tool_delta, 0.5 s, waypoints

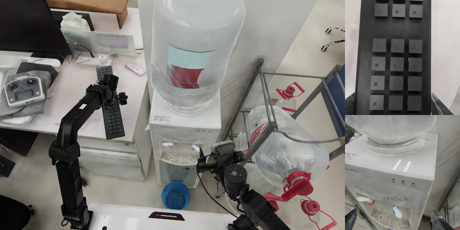R 155 699 317, -23 32 92, 97 6 22, 88. L -291 822 605, -20 87 45, 95 7 29, 81. Camera 932, 1 84 55, 100 -1 0

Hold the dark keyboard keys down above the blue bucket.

R564397518532469505500 L422515356439536492459
